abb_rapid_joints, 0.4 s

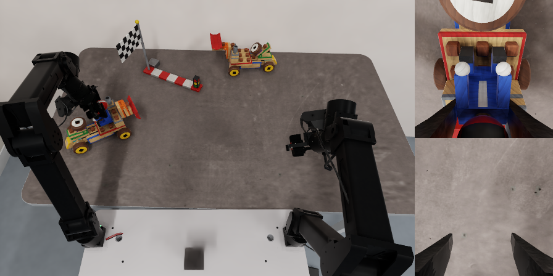R joints -12 59 55 -61 -8 -19, 233 -333 174, 42 5 -91, 14 -99 1, 56. L joints 9 113 98 -67 15 -109, 405 329 121, 13 -23 -96, 88 48 0, 44. Camera -142 -32 836, 52 -1 -86, 0 -100 1
T_ROB_R: MoveAbsJ [-11.7,58.9,54.6,-60.8,-8.1,-18.8], vmax, fine, tool0;
T_ROB_R: g_MoveTo 55.6;
T_ROB_L: MoveAbsJ [9.3,113.4,97.7,-67.4,14.7,-109.4], vmax, fine, tool0;
T_ROB_L: g_MoveTo 43.9;

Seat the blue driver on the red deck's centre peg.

T_ROB_R: g_MoveTo 56.1;
T_ROB_L: MoveAbsJ [9.3,114.3,97.8,-67.4,14.6,-109.5], vmax, fine, tool0;
T_ROB_L: g_MoveTo 0.0;
